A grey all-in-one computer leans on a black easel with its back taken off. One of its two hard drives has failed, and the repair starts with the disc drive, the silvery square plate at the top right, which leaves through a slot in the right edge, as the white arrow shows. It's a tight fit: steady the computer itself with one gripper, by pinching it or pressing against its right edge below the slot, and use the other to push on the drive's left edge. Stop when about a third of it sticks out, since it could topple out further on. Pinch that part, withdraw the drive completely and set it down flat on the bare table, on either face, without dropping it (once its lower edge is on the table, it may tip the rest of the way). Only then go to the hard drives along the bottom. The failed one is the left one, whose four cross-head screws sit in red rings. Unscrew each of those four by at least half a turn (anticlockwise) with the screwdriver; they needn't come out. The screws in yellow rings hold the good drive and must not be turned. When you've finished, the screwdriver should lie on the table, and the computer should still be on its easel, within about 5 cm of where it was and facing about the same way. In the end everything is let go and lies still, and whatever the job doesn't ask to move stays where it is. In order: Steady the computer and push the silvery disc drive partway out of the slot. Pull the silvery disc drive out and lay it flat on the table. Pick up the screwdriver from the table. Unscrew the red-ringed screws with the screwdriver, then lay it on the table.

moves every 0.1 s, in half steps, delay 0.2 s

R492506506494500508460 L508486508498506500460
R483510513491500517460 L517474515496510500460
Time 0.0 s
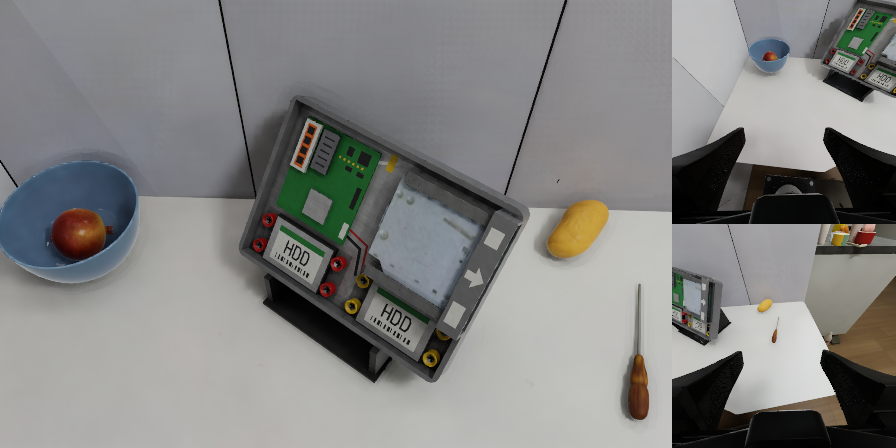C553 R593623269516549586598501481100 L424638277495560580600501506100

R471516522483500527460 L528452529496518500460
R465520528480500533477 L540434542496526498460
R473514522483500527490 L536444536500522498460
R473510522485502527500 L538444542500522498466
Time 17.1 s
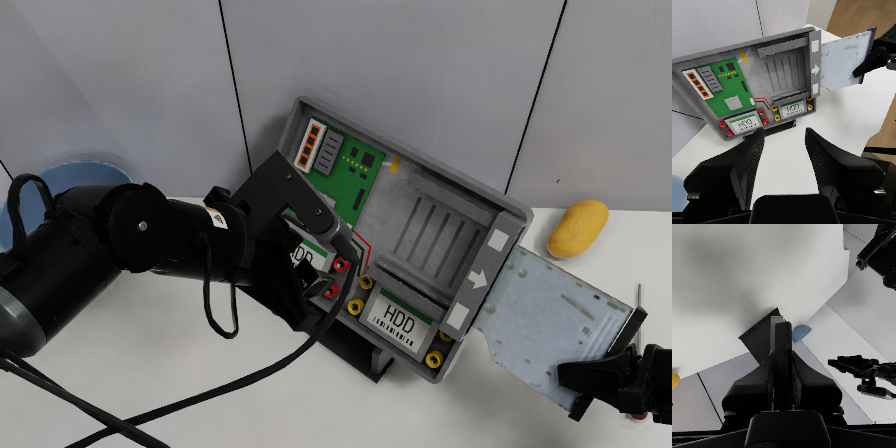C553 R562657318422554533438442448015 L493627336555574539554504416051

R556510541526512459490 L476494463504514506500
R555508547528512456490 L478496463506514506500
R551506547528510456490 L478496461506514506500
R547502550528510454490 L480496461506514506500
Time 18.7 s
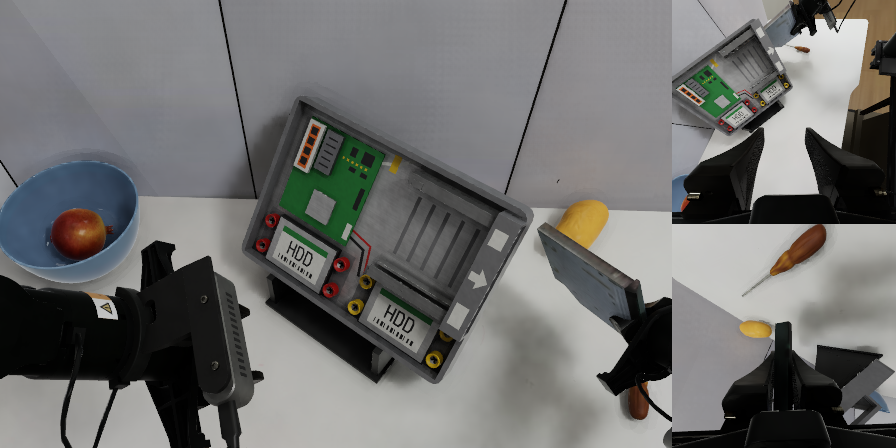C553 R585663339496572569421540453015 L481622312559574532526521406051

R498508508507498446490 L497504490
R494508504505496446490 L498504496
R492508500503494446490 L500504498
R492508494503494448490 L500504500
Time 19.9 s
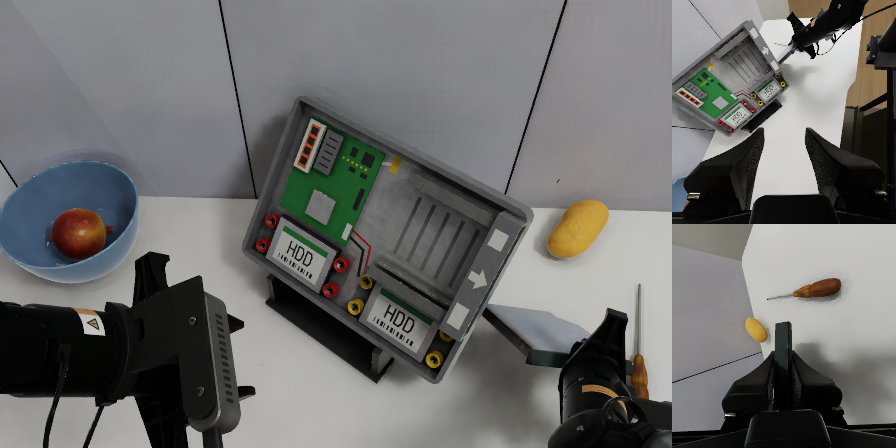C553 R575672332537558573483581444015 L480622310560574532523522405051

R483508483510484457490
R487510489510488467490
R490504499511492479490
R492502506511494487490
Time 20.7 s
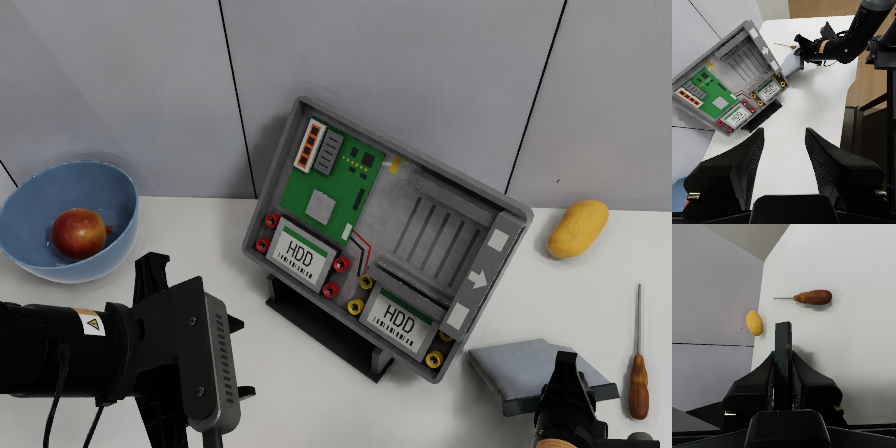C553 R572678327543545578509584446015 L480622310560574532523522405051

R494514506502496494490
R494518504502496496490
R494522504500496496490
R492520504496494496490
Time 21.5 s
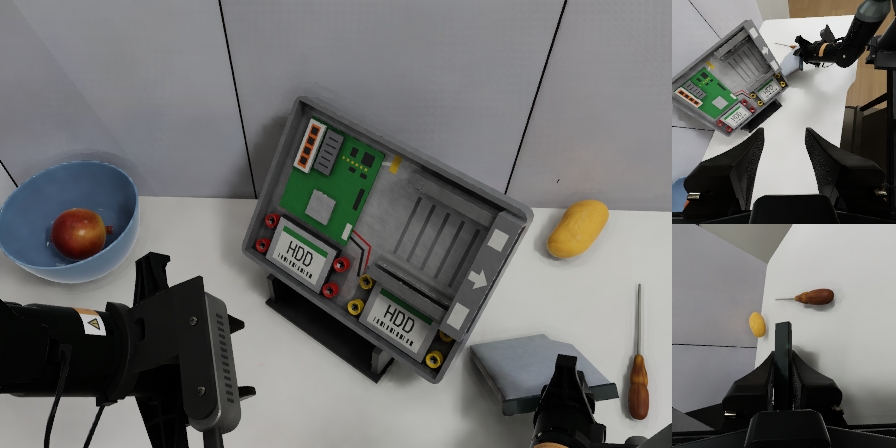C553 R573678327544541580510586450015 L480622310560574532523522405051

R490516501494494496490
R492514500494494494490
R494512500494494494490
R494512500494494494490
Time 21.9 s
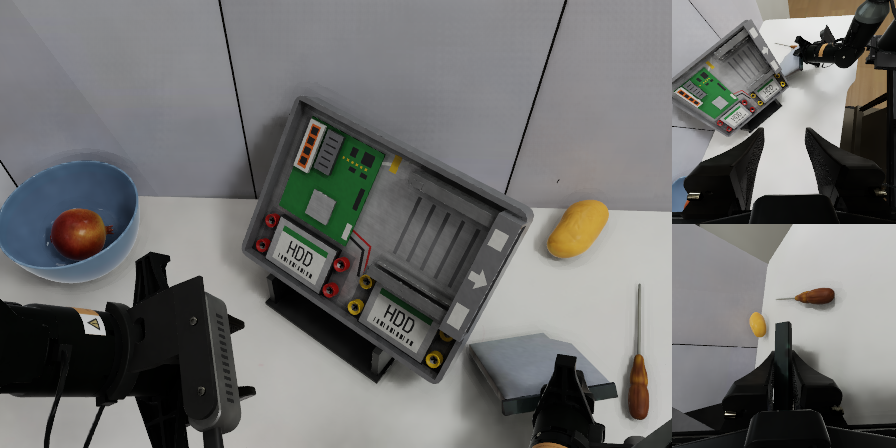C553 R573679328544541580510586451015 L480622310560574532523522405051

R496512498492494494490
R496510498492496496490
R498510496494496496490
R498510496494496496490
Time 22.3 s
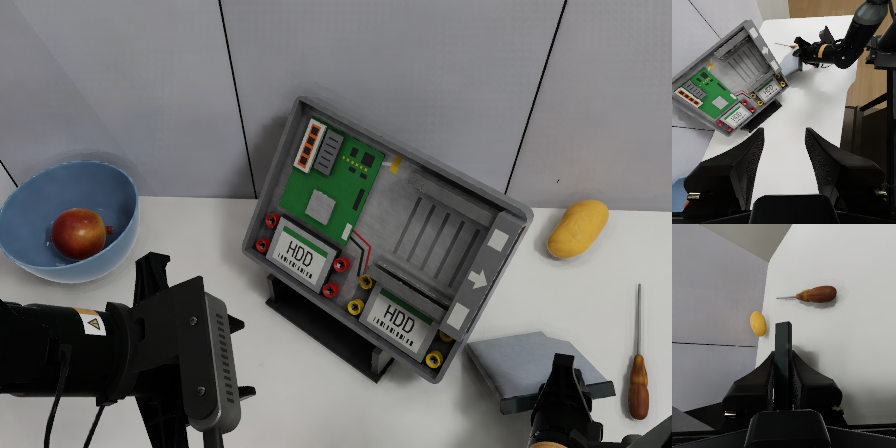C553 R572679328544540580510587451015 L480622310560574532523522405051

R500510496494496496490
R498508496494498496490
R498508496494498496490
R498508496494498496490
R500508494494498496490
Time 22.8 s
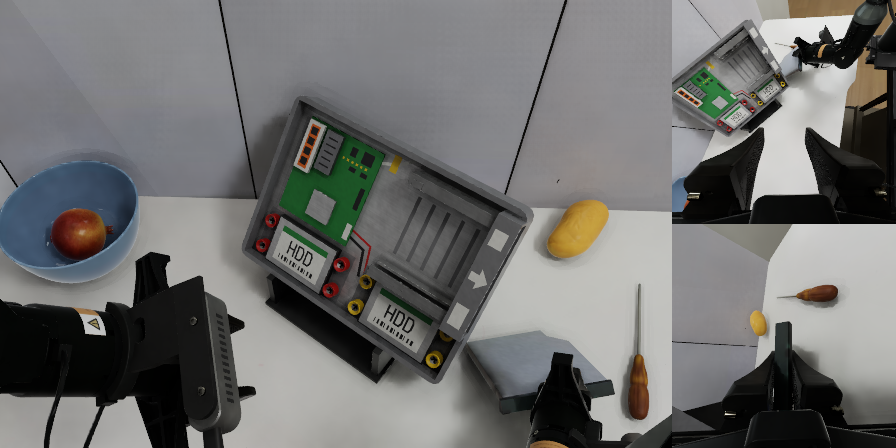C553 R572679329543540581511586451015 L480622310560574532523522405051

R500508494
R500508494
R500508494
R500506496
R500506496
R500508494496498498540
R500506494496498498540
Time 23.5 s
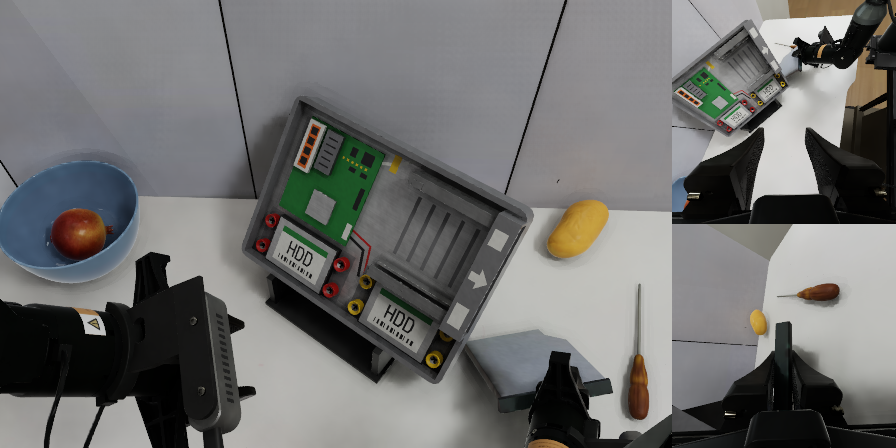C553 R572679329543541581511586451015 L480622310560574532523522405051

R504492500504502502540
R507462514520508507540
R509460516522508507527
R507466514518508505511
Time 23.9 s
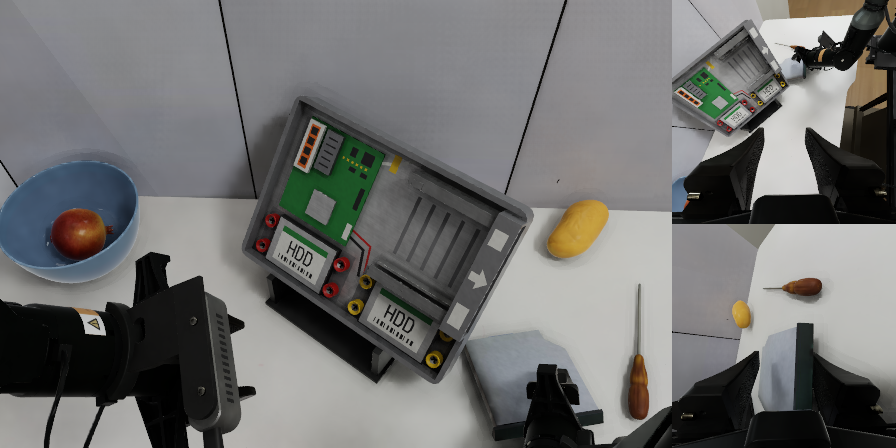C553 R571685326541549577516579441074 L480622310560574532523522405051

R511476487512506503500
R514486463506502502500
R519492441
R520496431
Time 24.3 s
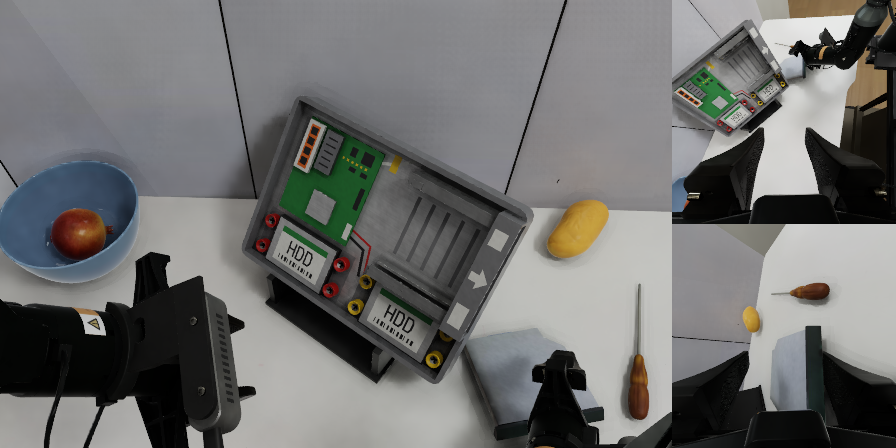C553 R572681325541544580514584447085 L480622310560574532523522405051

R520492433
R520488435502506502500
R503482482493504510500
R485478527483502519500
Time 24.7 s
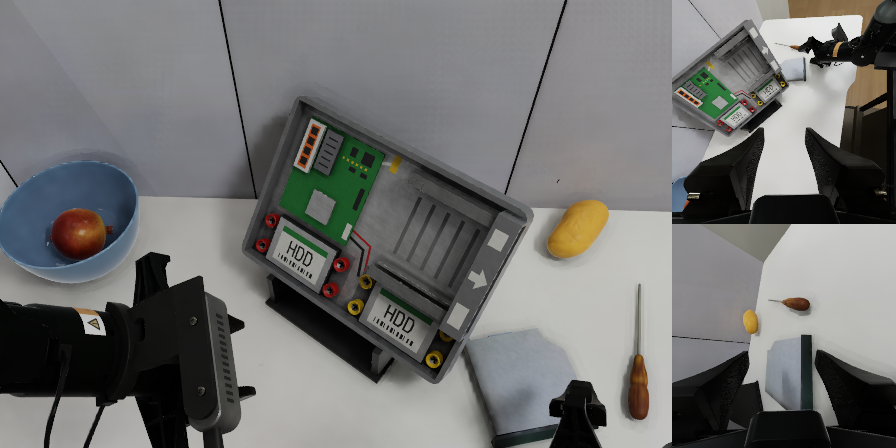C553 R574680314541543580514584448085 L480622310560574532523522405051

R471486560475492523500
R462494574475480523500
R462500566479478519500
R464496570483472515500
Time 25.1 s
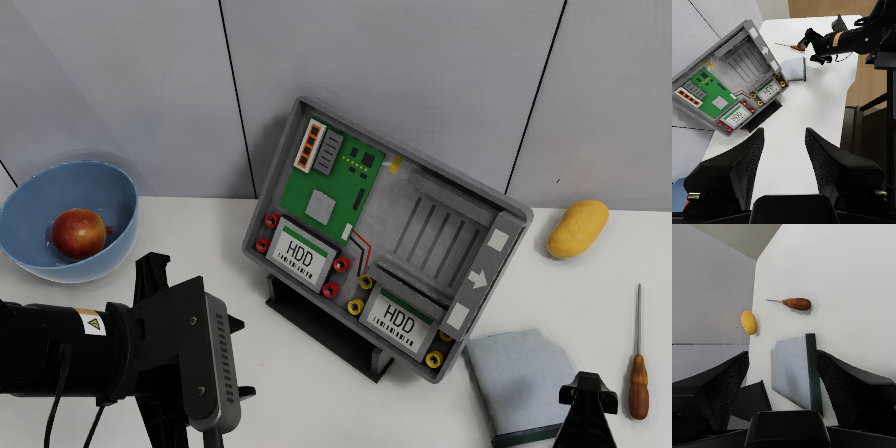C553 R573676319537553576506581441085 L480622310560574532523522405051

R466490576485468513500
R470488570489470511500
R476482569488464507500
R482476573488458505500
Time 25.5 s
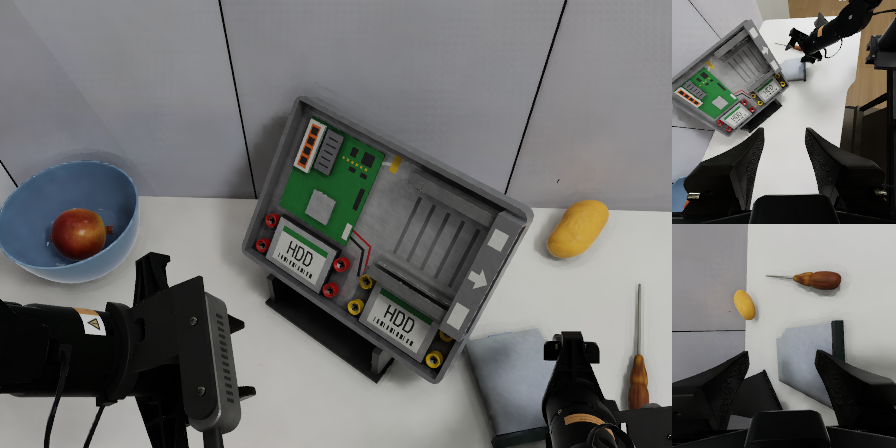C553 R569675332520563575508575434085 L480622310560574532523522405051

R490472571488452501500
R496472564488450495500
R505476550487450489500
R512480539485452487500
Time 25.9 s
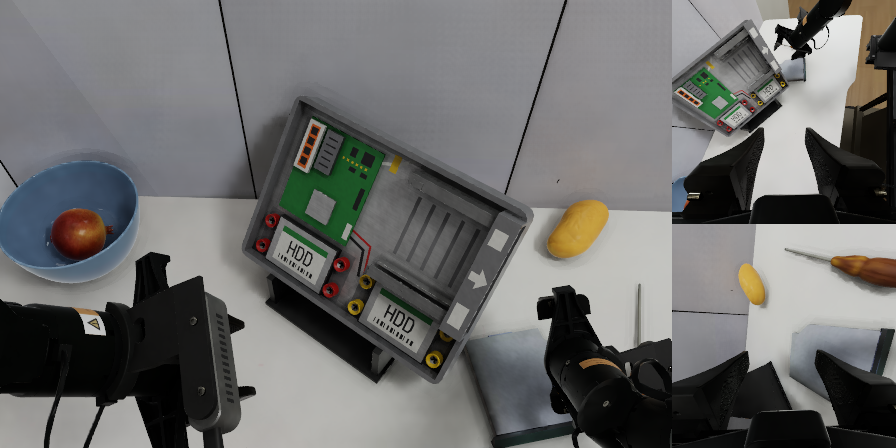C553 R568673341505568573519571433085 L480622310560574532523522405051

R520484527485454485500
R525488517483456481500
R531492508481456479500
R536494502479458477500
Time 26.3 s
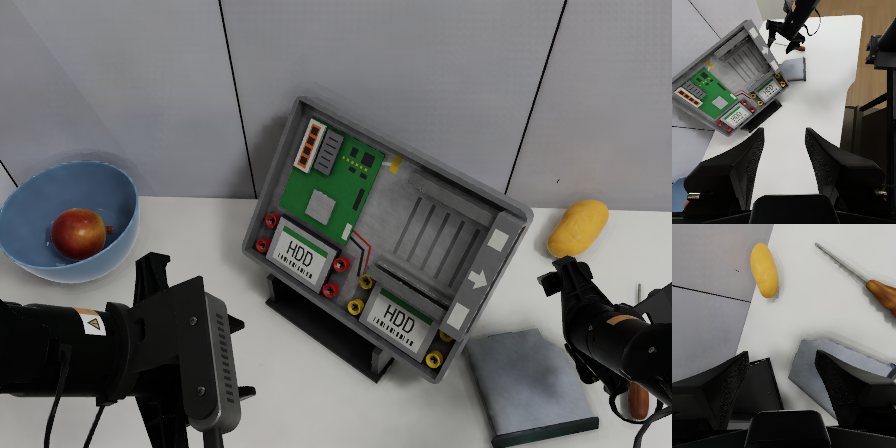C553 R571670348490574566543563435085 L480622310560574532523522405051

R542500494477462477500
R545504485475464477500
R547508479473464477500
R549510475473464475500
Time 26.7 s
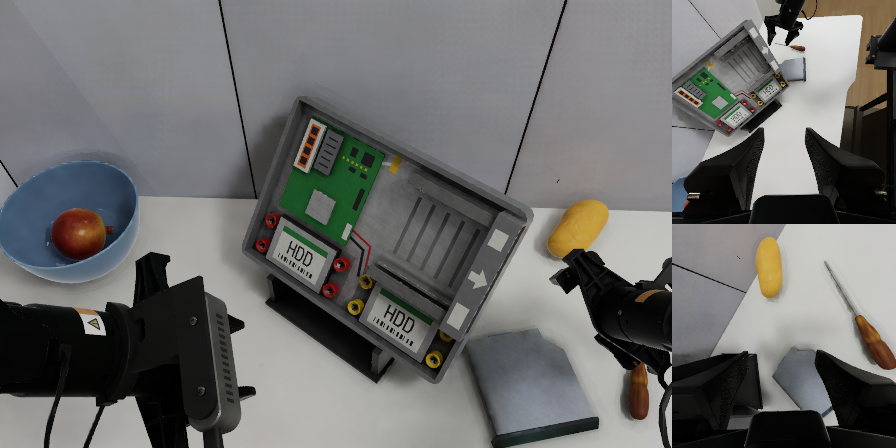C553 R578669348487582555563550441085 L480622310560574532523522405051

R552510471471466476500
R554510469469466474500
R558508467469468474500
R554508467469472476500
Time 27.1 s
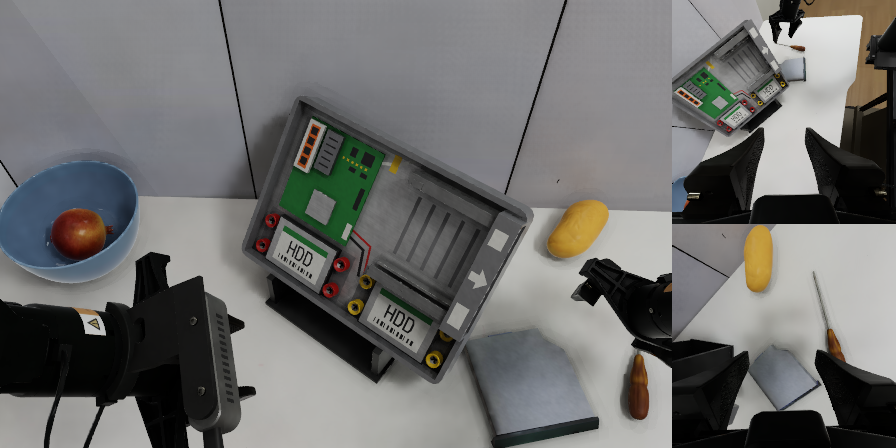C553 R584669344488590543578535448085 L480622310560574532523522405051

R541506474477480483500
R535504476479484487500
R531502480481486489500
R531500482481488489500
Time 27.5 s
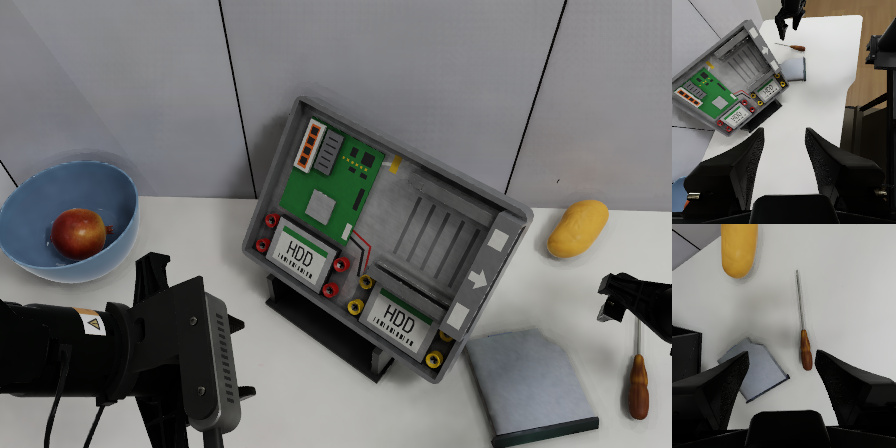C553 R592670339494596528589517457085 L480622310560574532523522405051

R527500484483490489500
R523500485485492491500
R521500487488494493500
R519500487488494493500
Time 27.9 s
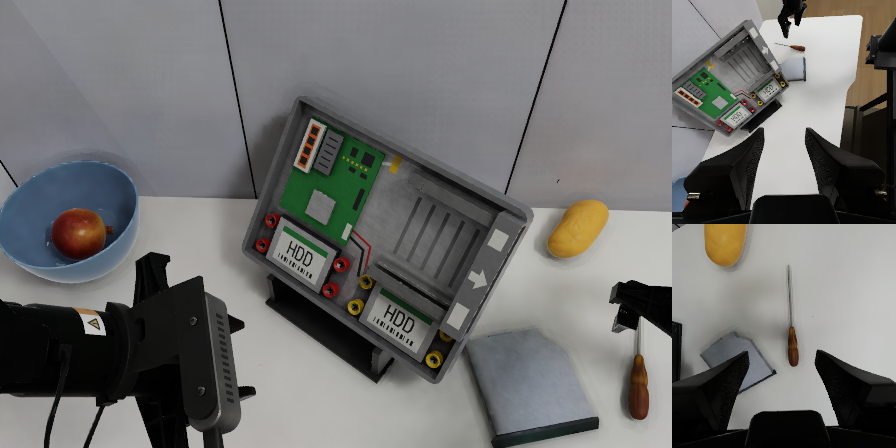C553 R596670337498598520592509462085 L480622310560574532523522405051

R519500487488494493500
R517500489488494495500
R514500493492496496500
R510500495494498498500
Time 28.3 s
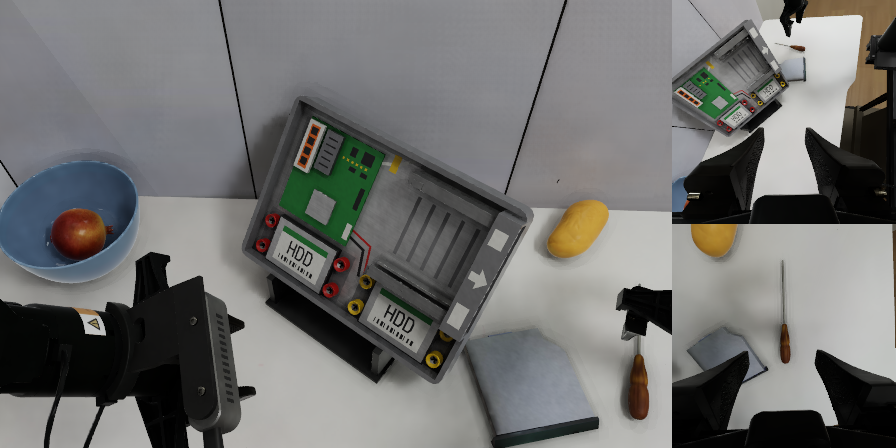C553 R598670335501599516594504465085 L480622310560574532523522405051

R506500498
R506500498
R506500498
R506500500
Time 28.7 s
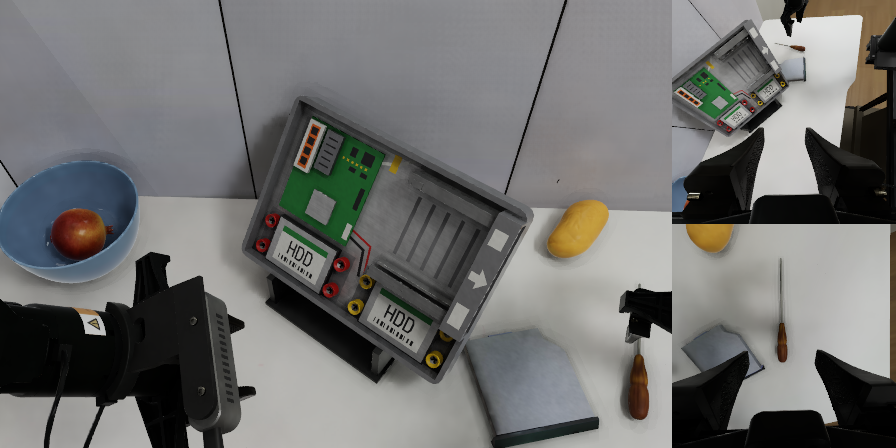C553 R599670335502599515594504466085 L480622310560574532523522405051

R504500500
hold
hold
hold
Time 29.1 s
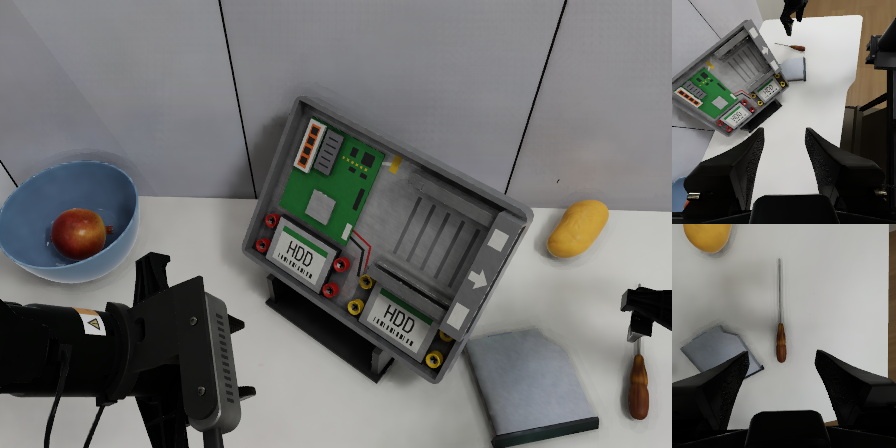C553 R599670335502599514594503466085 L480622310560574532523522405051

hold
hold
R500524502500500500460
R500548506500500500460
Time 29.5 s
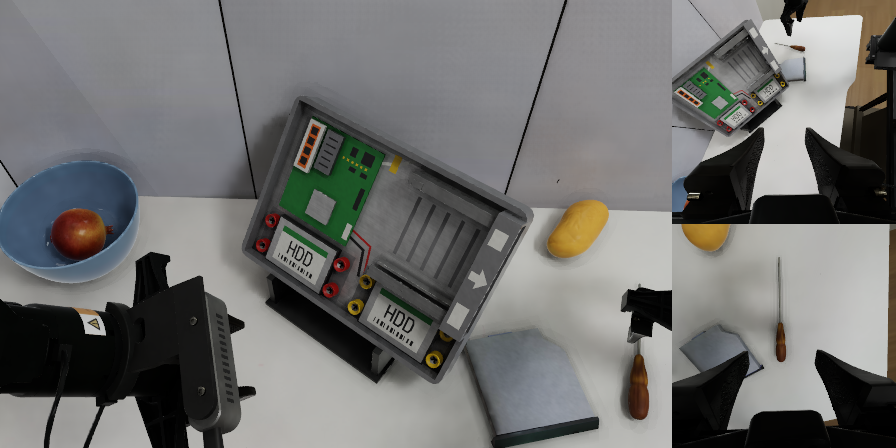C553 R599670335502599513594503466085 L480622310560574532523522405051

R498572508500498500476
R498582504500498500495
R498576502
R498552502
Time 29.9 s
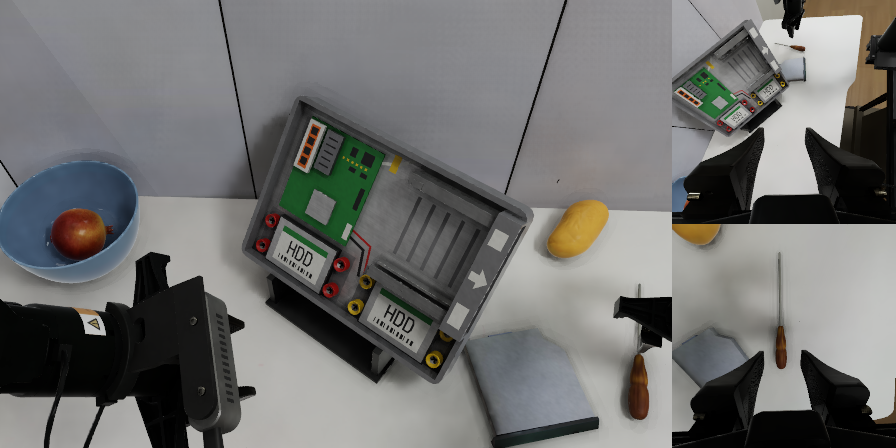C553 R599677336502599513594503467046 L480622310560574532523522405051

R498542502
R498538500
R498538498
R498534496
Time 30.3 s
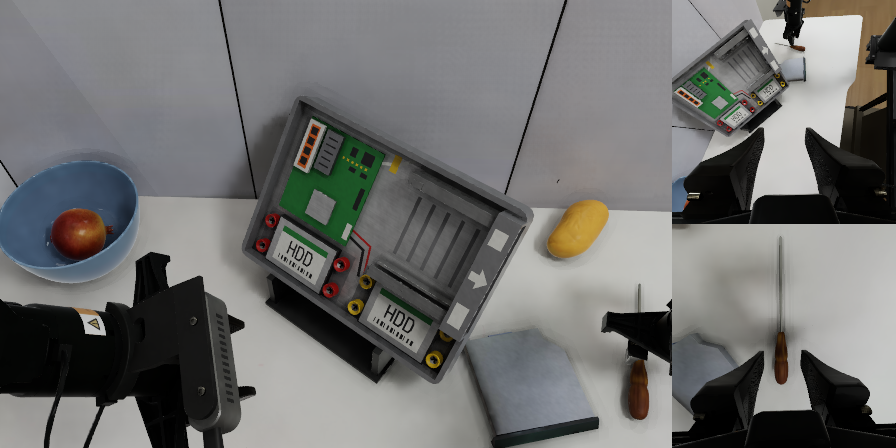C553 R599686337502599513595502468046 L480622310560574532523522405051

R498522494
R498518494
R498518494
R498522496
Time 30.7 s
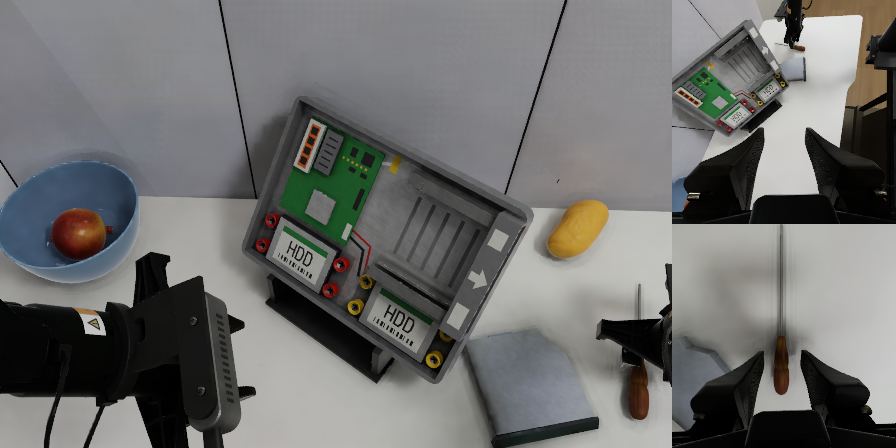C553 R599690337502599513595502468046 L480622310560574532523522405051

R498524494
R498524494
R498518494
R498512494
